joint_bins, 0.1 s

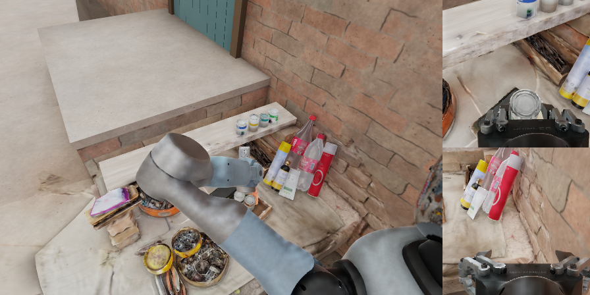R joints -110 78 72 136 17 -33 -39, 303 -334 232, 79 21 -58, 26 -97 0, 104. L joints 108 43 -54 -114 -134 -1 -30, 560 247 264, 64 -7 -76, -10 -100 1, 49. Camera -143 393 1099, 72 -7 -69, -8 -100 1

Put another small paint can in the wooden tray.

128 128 128 128 128 128 128 255 139 128 130 122 133 112 122 90
